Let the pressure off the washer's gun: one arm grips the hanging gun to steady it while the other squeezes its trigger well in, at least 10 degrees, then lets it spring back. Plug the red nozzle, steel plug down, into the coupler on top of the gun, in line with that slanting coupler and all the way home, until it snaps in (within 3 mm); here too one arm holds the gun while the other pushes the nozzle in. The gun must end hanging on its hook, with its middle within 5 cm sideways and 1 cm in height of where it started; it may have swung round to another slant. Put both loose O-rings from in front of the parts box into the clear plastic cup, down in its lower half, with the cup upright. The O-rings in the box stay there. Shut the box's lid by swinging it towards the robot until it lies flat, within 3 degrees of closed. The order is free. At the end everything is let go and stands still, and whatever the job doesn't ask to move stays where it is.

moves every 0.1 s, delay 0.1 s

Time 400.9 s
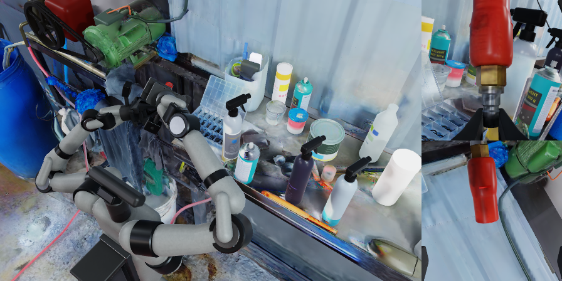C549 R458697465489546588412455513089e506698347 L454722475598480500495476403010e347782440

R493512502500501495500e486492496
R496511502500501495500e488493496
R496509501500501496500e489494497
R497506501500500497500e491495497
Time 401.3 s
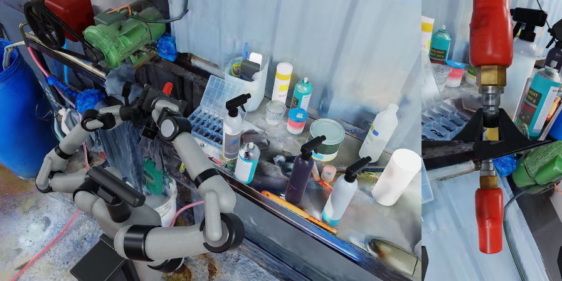C549 R456703465493548588409461515089e502695346 L454722475598480500495476403010e347782440

R498503502e494497498
R500501502501500498500e496498499
Re498499500
hold
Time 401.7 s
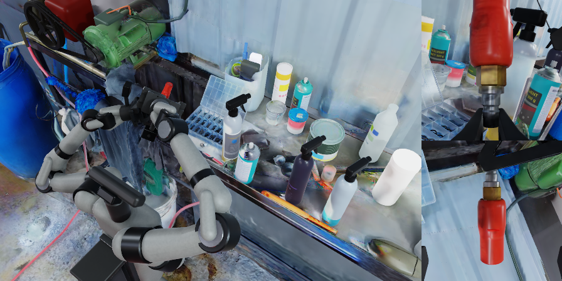C549 R456704465495548587408463515089e500694345 L454722475598480500495476403010e347782440

hold
hold
hold
hold
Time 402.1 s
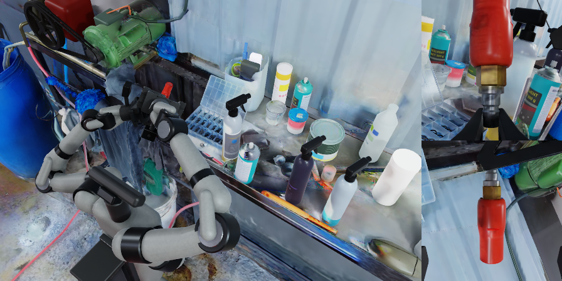C549 R456704465495548588408463515089e500694345 L454722475598480500495476403010e347782440

hold
hold
R499506510500500500460
R499511519500500500460
R498517525500500501470
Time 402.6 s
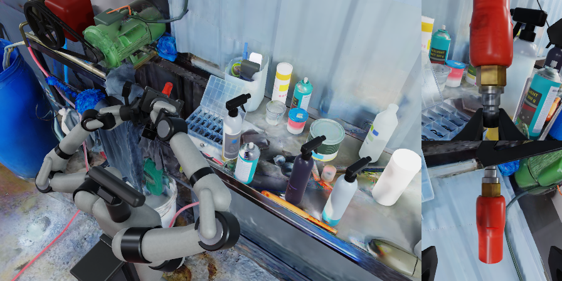C549 R455705469495546588408464514056e500694348 L454722475598480500495476403010e347782440

R498518527500500501491
R499518526
R498516524
R498511514499500501460
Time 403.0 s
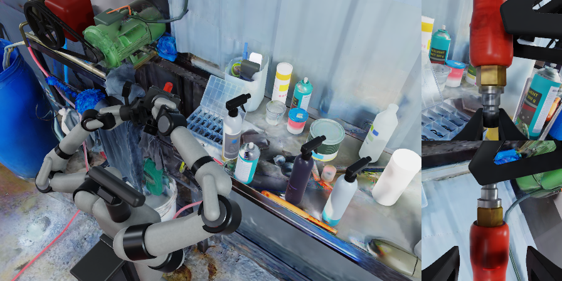C549 R455711479496546589408463514046e501694357 L454722475598480500495476403010e347782440

R499506505499500501460
R500501500499500500468
R499500499500500500474
R499501499500500500474
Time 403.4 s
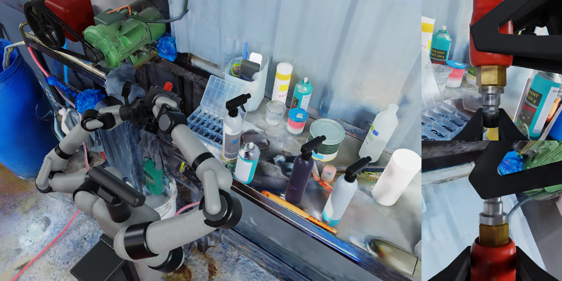C549 R455712480496546589408463515027e502694360 L453722476598480500495476403010e347782440

R499501499499500500474
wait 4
L500500500500500500540
L500500500500500500540
L500500500500500500540
L500500500500500500524
L500500500500500500510
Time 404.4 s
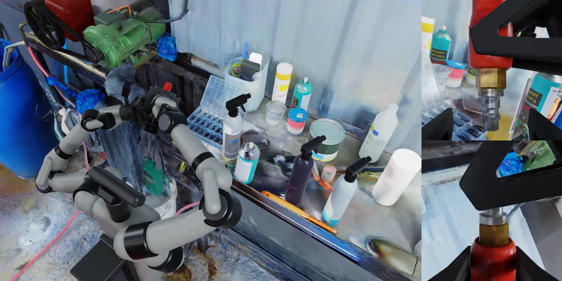C549 R455712480496547588408463515027e502694360 L453722476598480500495476403057e347782440

hold
hold
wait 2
L487503500
L473506501
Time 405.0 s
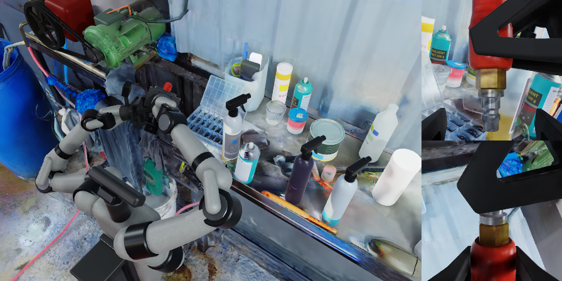C549 R455712480496547588408463515027e502694360 L453723475598481499495476403059e348784438

L460512504
L456520508
L471539513
L486553517
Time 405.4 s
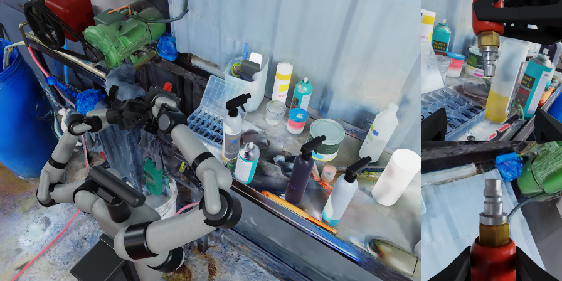C549 R455712480496547588408463515027e502695359 L438730477598480499495477403059e348793428

R500511493 L498563516
R500522485 L500561515500500499500
R500539475 L503561513502499498500
R502545470 L503562512503498497500
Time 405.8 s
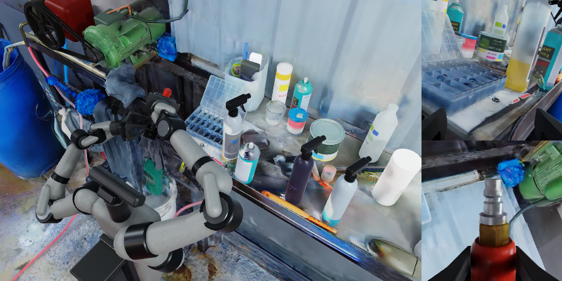C549 R455721475496548588408463516027e503696355 L439755483598479499494478403059e349800416

R501548469503498500490 L503562510506497496500
R501547471504498501490 L503562510508496496500
R500550475505497501490e495505481 L503563510510495494500
R500553479506496501490e493503491 L503562508511494493500
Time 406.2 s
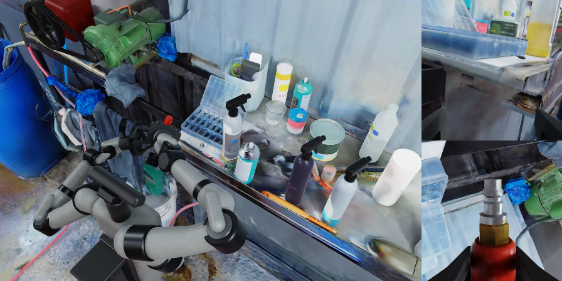C549 R455743463494546588409461514027e504699348 L441779487596471500498490400059e350804409

R498551484509494500490 L503562507513494493500
R493549487510492501490 L503560507514494492500
R493556489509491502490 L504558508515493492500
R494560490509491502490e512514558 L505556508516493492500
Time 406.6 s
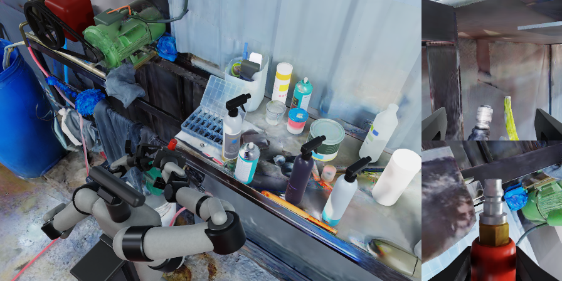C549 R456765458487535593409459503027e506703355 L443805489592461502506508401059e358811410

R495558492510491501490e514524569 L505553508515494492500
R494560491509490501490 L506550508514494492500
R493561491509490502490 L506538508511495493500
R499563492509491502490 L506529506508496494500
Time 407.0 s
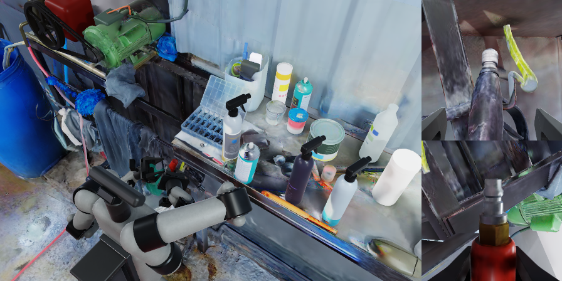C549 R456788455476521595409460486027e513718375 L444827490588453501515525404059e374819415

R518549503513494504490 L503512504505498497500
R535535515517497504490e522568495 L503503502
R539514525516497503490e517548485 Le492495509
R541504528511499503490 Le490494510
